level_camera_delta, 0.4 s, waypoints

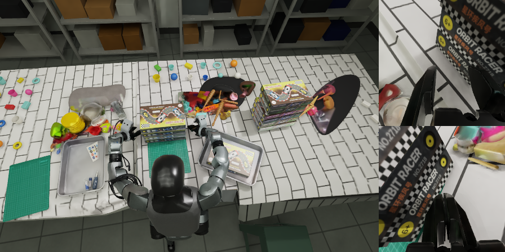R 9 1038 583, -74 43 53, 68 50 54, 0. L -279 1013 548, 51 54 66, 84 -13 -53, 40. Camera 1065, 1 87 49, 100 -1 0

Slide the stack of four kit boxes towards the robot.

R492495501511487494500 L493522512491488499501
